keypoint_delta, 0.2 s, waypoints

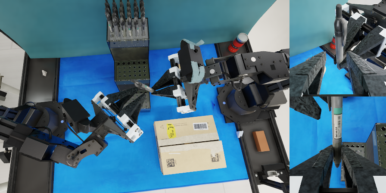R 29 420 144, -86 51 -9, -10 1 99, 8. L -18 389 124, 68 -1 73, 69 -33 -64, 25. Camera 779, 0 96 29, 100 0 0

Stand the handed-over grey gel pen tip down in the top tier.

R496494503496496509498496492 L511496510503494496498498502
